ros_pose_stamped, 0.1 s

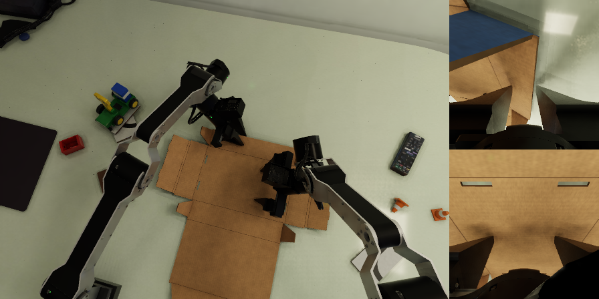R 352 -46 15, 1 56 -83, -100 1 0, 79. L 471 34 18, -19 -65 -73, 97 -3 -22, 29. Camera 155 0 771, 34 9 -94, 24 -97 -1
right_pose: {position: {x: 0.3524, y: -0.0460, z: 0.0153}, orientation: {x: -0.674, y: 0.680, z: 0.204, w: 0.207}}
right_gripper: {position: 0.0789}
left_pose: {position: {x: 0.4707, y: 0.0342, z: 0.0182}, orientation: {x: 0.641, y: 0.675, z: -0.324, w: 0.169}}
left_gripper: {position: 0.0293}

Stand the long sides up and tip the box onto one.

right_pose: {position: {x: 0.3429, y: -0.0535, z: -0.0012}, orientation: {x: -0.673, y: 0.687, z: 0.204, w: 0.183}}
right_gripper: {position: 0.0803}
left_pose: {position: {x: 0.4659, y: 0.0351, z: 0.0178}, orientation: {x: 0.638, y: 0.679, z: -0.327, w: 0.155}}
left_gripper: {position: 0.0297}
